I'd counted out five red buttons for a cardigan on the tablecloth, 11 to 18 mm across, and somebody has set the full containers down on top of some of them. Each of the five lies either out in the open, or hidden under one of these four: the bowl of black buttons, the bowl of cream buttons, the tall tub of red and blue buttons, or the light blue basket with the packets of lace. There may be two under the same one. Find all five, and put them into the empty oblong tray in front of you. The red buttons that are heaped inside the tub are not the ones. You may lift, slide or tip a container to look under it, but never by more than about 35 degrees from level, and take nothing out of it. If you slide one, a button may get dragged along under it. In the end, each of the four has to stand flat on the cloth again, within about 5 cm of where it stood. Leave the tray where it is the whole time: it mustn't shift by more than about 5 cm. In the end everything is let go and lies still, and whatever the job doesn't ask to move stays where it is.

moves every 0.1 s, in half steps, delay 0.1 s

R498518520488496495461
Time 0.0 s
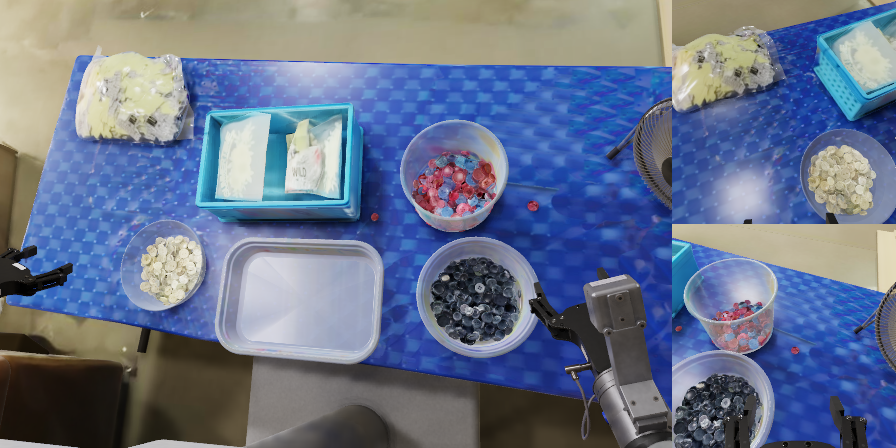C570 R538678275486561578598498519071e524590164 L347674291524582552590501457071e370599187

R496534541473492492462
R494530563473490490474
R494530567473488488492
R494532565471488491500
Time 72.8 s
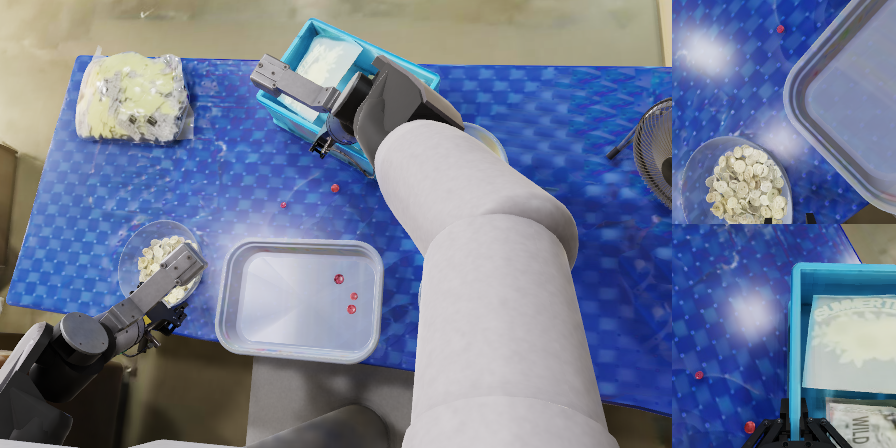C570 R451697342458586528556500583007e505586269 L389696276493594535563531429032e379599181

R500508496500500500526
R503502494500500498519
R507498489
R523470484
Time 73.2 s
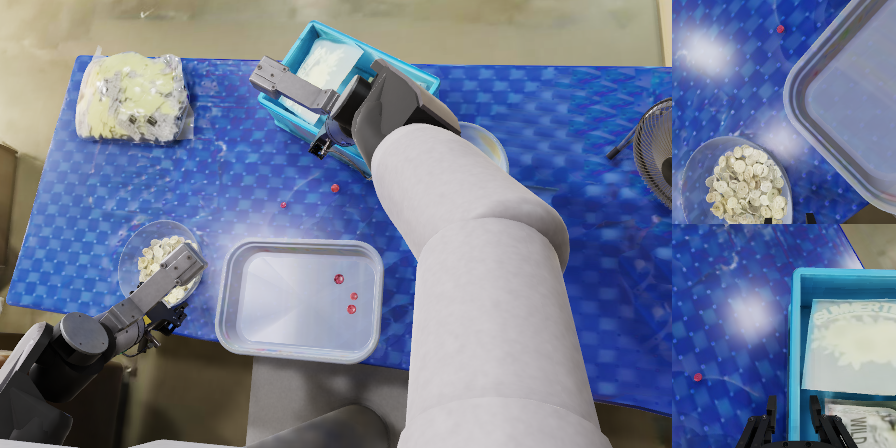C570 R451697341458586528555500583031e508585269 L389696276493594535563531429032e379599181

R534448479
R525444484
R507452487
R497474490
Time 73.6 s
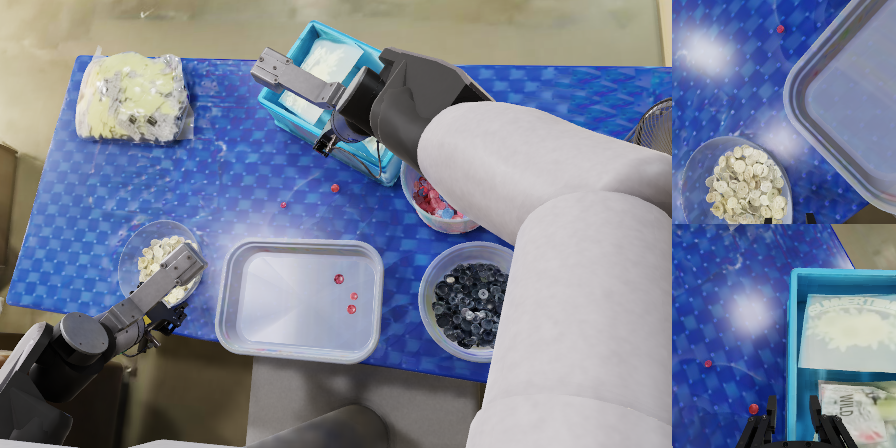C570 R454688339459586528556499583031e521580271 L389696276493594535563531429032e379599181

R503494494
R505506493
R505506493
R505506493
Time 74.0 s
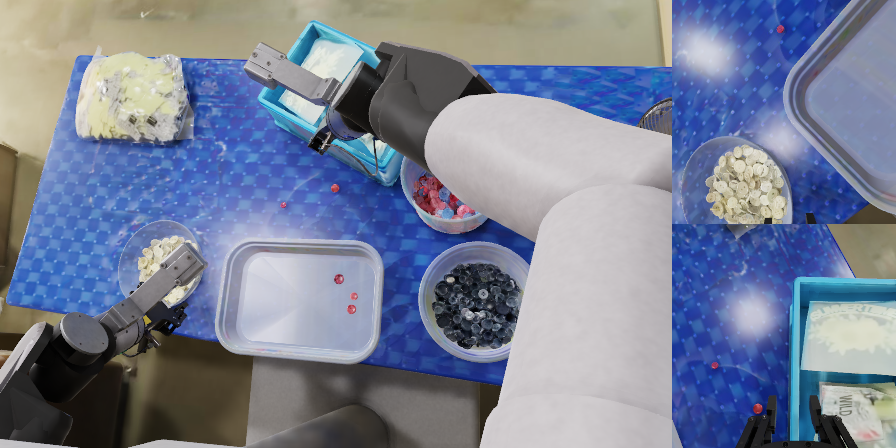C570 R454685339458586528555499583031e523578271 L389696276493594535563531429032e379599181

R505506493
R504506496
R502504496
hold
hold
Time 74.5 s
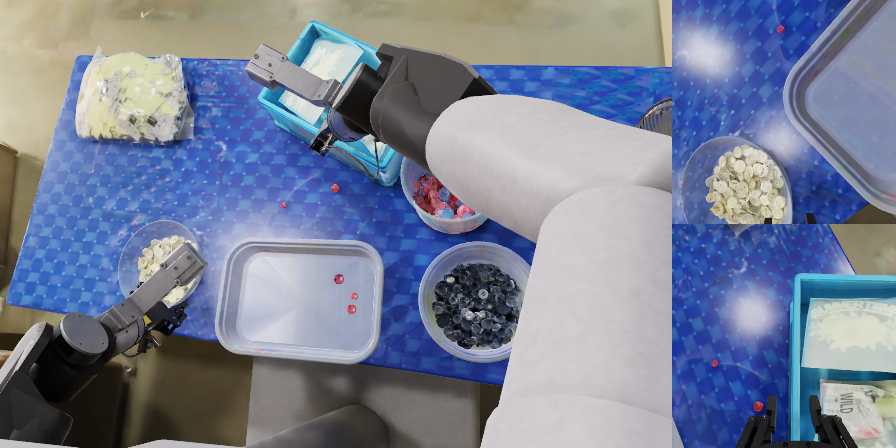C570 R454686338459587528556500583031e524579270 L389696276493594535563531429032e379599181

hold
R496496478496514498500
R492492457494530497500
R483502445494534499500
R483516447494534499500
R486536459492534497500
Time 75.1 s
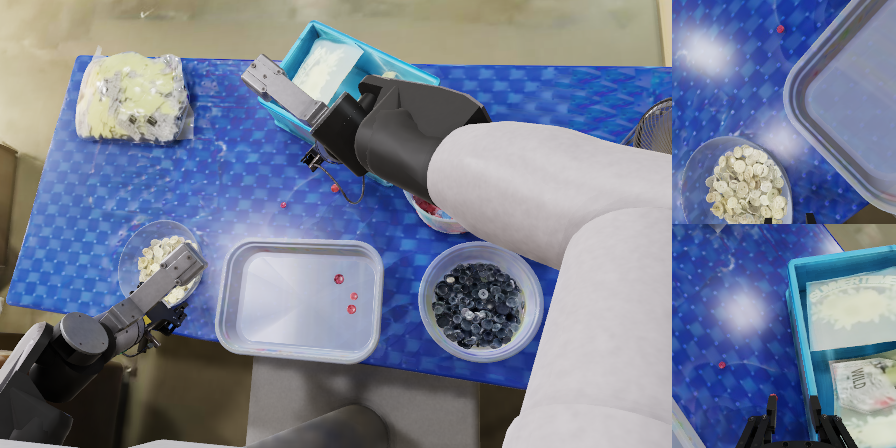C570 R454687330470589534574500567031e526583267 L389696276493594535563531429032e379599181

R490546473492536499500
R491552485494536499500
R495554490494534497500
R493534495496520498500
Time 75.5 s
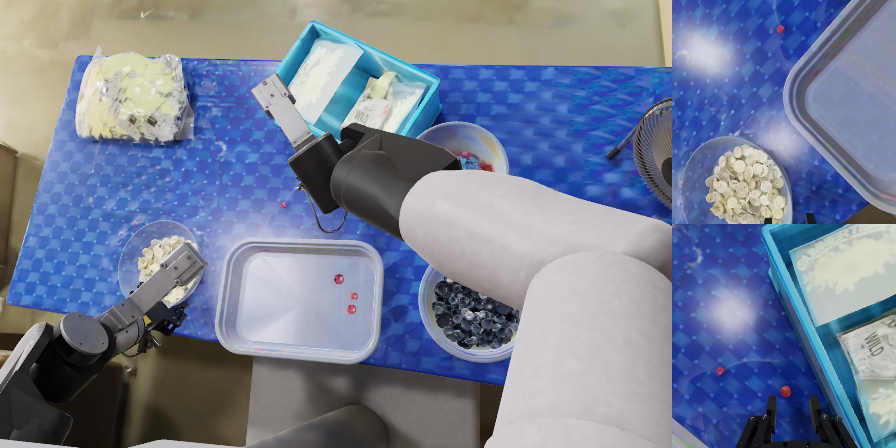C570 R453697326481591536589500546031e520590262 L389696276493594535563531429032e379599181

R492526497498510500500
R498526502500508500500
R498528500500506500500
R498522500498506500500
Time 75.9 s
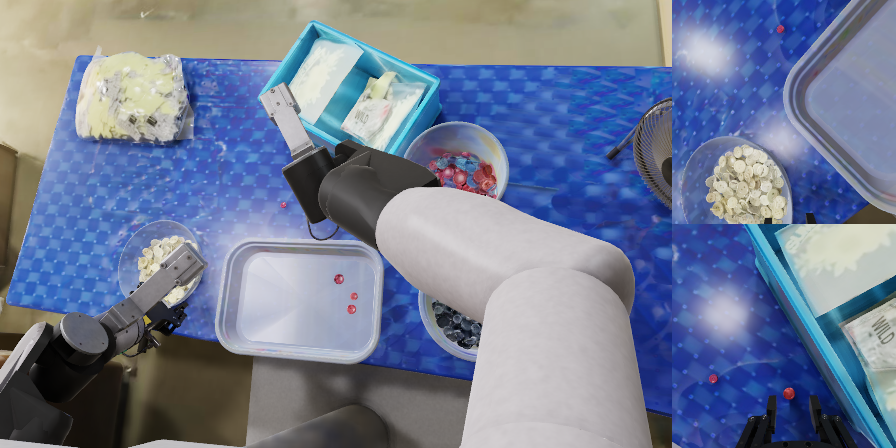C570 R453702326484592536591500540031e514593261 L389696276493594535563531429032e379599181

R498518500
R496514500
R498512502500502500500
R498512500
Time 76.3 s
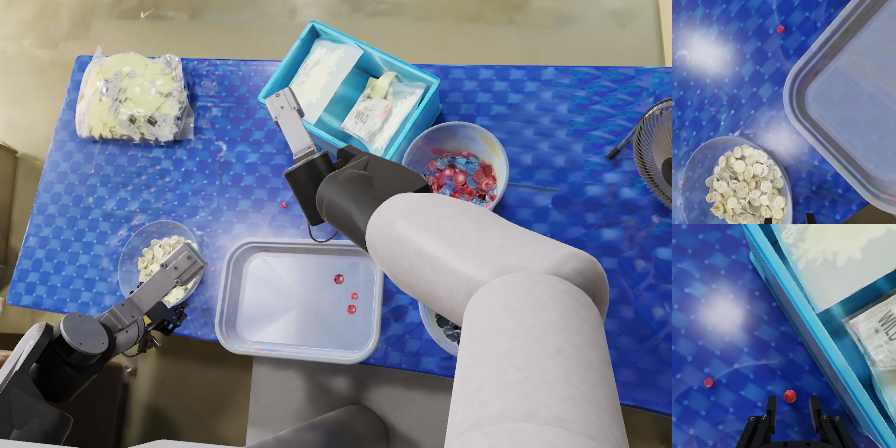C570 R453705326485592536592500539031e511594260 L389696276493594535563531429032e379599181

R496510500500502500500
R498510500500504500500
R498508500
R498504500
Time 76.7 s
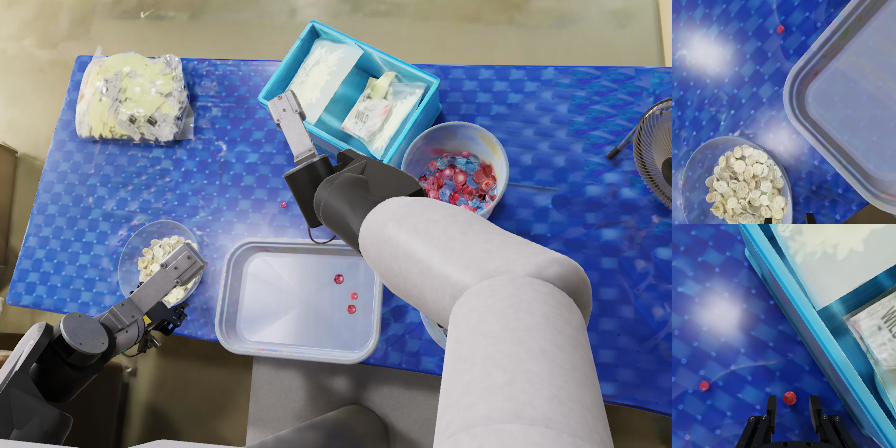C570 R453707326486592536593500537031e509595260 L389696276493594535563531429032e379599181

hold
R496498502
R496498502
hold
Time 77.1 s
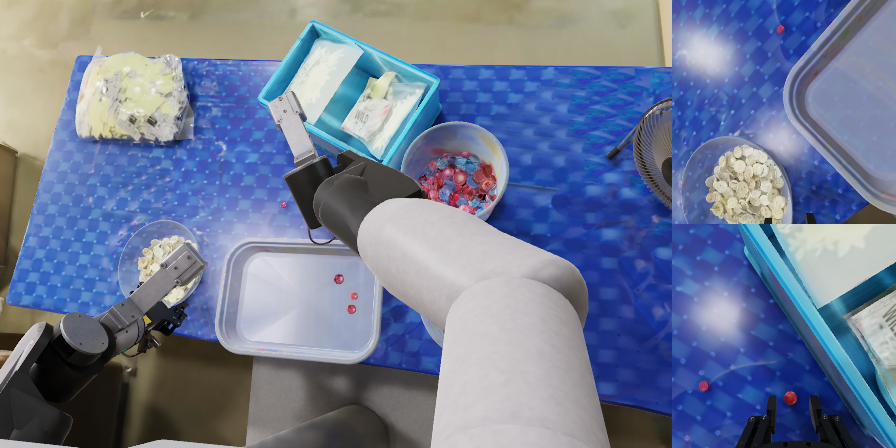C570 R453708326486592536593500537031e508595260 L389696276493594535563531429032e379599181

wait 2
R500518502
R500538502
R502538496500500498494
R501528494500500498494
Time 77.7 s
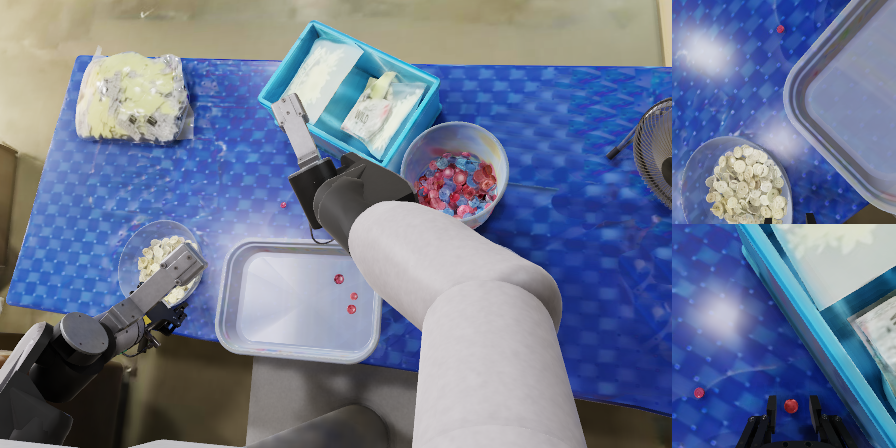C570 R452712327485592536593501536030e503596259 L389696276493594535563531429032e379599181

R500518498500498498492
R502514498500498498495
R500510498500500500492
R502508498500500500494
